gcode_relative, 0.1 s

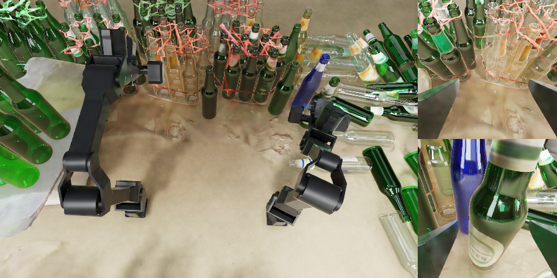R 358 -375 128, 89 -28 -36, -25 -96 14, 86. L 354 234 281, 75 1 -67, 2 -100 0, 85. Camera -174 -3 853, 47 1 -88, 5 -100 2

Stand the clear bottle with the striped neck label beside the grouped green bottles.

T1 G91 G1 X-4.1 Y0.2 Z2.9 A-2.4 B2.0 C2.4 S86.0
